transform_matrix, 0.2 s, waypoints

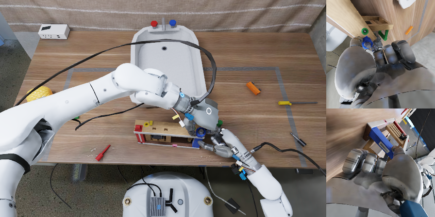R 417 -121 92, 10 96 -26, -99 11 1, 18, tips -47 -148 232, -45 -173 232, -20 -142 134, 1 -143 131, 21 -149 123. L 421 -114 149, 16 2 -99, 12 -99 0, 33, tips -66 145 219, -66 188 220, -32 149 122, -11 150 120, 9 156 112. Camera 158 9 845, 46 1 -89, -1 -100 -1
right matrix: -0.042 -0.994 0.100 0.417 -0.259 0.107 0.960 -0.121 -0.965 0.014 -0.262 0.092; gripper: 0.018; thumb: -0.047 -0.148 0.232; index: -0.045 -0.173 0.232; middle: -0.020 -0.142 0.134; ring: 0.001 -0.143 0.131; little: 0.021 -0.149 0.123
left matrix: 0.980 0.116 0.163 0.421 0.114 -0.993 0.022 -0.114 0.165 -0.003 -0.986 0.149; gripper: 0.033; thumb: -0.066 0.145 0.219; index: -0.066 0.188 0.220; middle: -0.032 0.149 0.122; ring: -0.011 0.150 0.120; little: 0.009 0.156 0.112

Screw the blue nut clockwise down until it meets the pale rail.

right matrix: -0.042 -0.994 0.100 0.417 -0.258 0.107 0.960 -0.121 -0.965 0.015 -0.261 0.092; gripper: 0.000; thumb: -0.046 -0.148 0.232
left matrix: 0.985 -0.049 0.165 0.425 -0.049 -0.999 -0.005 -0.116 0.165 -0.003 -0.986 0.149; gripper: 0.000; ring: -0.011 0.151 0.120
